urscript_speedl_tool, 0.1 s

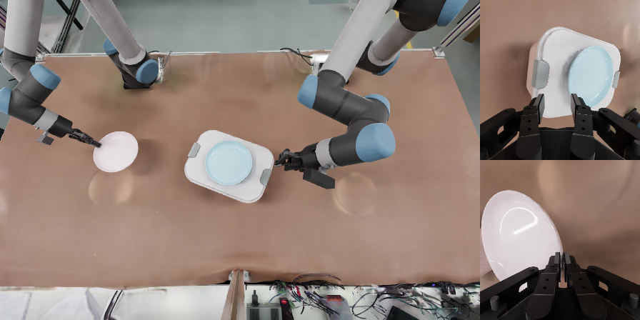R -622 785 356, 49 86 -16, -81 51 29, 4. L 132 640 209, -52 85 10, -83 -53 17, 34. Camera 940, -2 94 34, 100 2 0

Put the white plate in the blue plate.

speedl(in_tool([0.000, -0.018, -0.016, 0.00, 0.00, 0.00]), a=5) # right
rq_move(255) # right
speedl(in_tool([0.000, 0.000, 0.000, 0.00, 0.00, 0.00]), a=5) # left
rq_move(152) # left
